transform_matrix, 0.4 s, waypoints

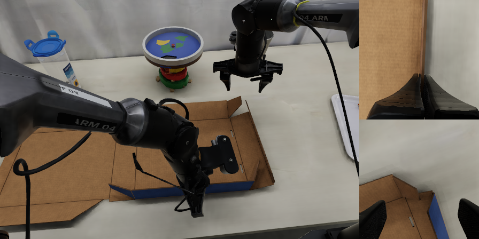R 395 -173 121, 11 -16 -98, -32 -94 11, 76. L 150 -18 58, 1 -24 -97, -100 1 -2, 2. Camera -49 37 548, 63 -4 -78, -9 -100 -2
right matrix: 0.942 -0.318 0.111 0.395 -0.299 -0.941 -0.157 -0.173 0.154 0.115 -0.981 0.121; gripper: 0.076
left matrix: -0.013 -1.000 0.013 0.150 -0.970 0.009 -0.244 -0.018 0.244 -0.016 -0.970 0.058; gripper: 0.002

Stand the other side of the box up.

right matrix: 0.880 -0.469 0.074 0.422 -0.469 -0.883 -0.021 -0.179 0.075 -0.016 -0.997 0.095; gripper: 0.094
left matrix: -0.035 -0.999 0.013 0.149 -0.973 0.031 -0.230 -0.015 0.229 -0.021 -0.973 0.052; gripper: 0.000
